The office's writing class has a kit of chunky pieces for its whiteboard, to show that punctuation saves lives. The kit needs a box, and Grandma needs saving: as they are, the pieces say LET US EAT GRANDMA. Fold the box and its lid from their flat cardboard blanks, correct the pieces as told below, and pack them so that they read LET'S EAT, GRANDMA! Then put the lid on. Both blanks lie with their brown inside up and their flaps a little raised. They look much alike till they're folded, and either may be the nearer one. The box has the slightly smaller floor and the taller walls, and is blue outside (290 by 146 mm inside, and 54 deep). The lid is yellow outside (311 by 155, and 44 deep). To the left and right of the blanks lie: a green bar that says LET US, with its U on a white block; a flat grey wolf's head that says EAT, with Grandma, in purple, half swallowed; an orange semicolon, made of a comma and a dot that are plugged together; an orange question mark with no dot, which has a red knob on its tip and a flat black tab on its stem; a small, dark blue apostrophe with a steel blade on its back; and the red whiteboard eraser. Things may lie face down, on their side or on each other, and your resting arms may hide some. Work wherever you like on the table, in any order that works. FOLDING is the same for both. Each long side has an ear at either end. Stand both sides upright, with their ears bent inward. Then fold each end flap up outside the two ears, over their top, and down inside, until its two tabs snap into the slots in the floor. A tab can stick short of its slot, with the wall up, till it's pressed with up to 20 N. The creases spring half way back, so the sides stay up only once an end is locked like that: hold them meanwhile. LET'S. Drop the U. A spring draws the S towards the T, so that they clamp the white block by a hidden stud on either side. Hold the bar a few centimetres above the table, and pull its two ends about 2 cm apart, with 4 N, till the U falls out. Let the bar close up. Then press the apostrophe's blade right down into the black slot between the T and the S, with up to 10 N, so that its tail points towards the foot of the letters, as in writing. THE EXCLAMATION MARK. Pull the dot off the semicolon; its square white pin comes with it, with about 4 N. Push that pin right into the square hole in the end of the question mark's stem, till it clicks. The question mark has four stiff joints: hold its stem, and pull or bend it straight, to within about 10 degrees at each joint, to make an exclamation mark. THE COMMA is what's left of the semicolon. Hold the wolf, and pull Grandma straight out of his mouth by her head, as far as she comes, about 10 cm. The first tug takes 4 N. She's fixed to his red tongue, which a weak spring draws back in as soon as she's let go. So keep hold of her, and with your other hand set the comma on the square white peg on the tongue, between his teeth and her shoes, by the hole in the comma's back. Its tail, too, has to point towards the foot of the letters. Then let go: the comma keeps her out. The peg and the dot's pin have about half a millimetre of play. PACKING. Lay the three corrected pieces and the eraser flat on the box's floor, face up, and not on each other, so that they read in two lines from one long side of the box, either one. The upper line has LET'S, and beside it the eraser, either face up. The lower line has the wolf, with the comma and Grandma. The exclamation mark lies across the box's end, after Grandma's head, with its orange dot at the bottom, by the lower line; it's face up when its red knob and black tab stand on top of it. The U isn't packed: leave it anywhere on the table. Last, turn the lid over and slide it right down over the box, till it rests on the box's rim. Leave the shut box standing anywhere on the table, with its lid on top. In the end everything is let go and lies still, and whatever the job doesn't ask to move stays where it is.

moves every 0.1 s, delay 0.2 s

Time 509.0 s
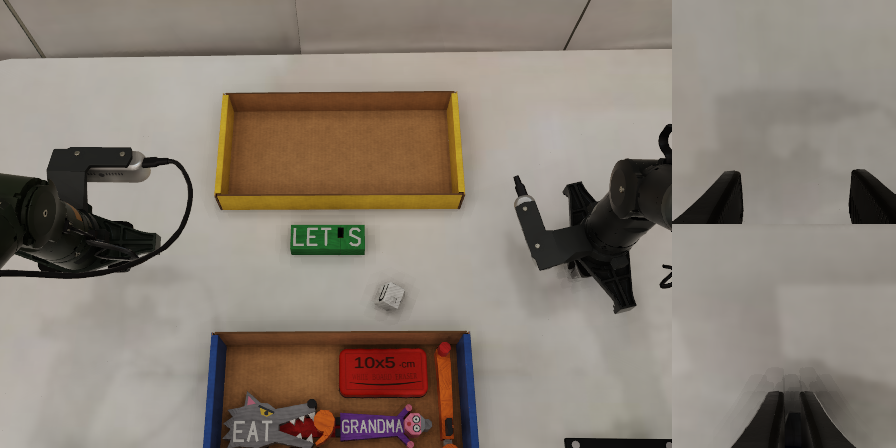C566 R578715323499600500478500598013 L435687320500599517600501499047

R500497502
R500496503
R500496503
R500496503
R500482503
R500469503
R500458502
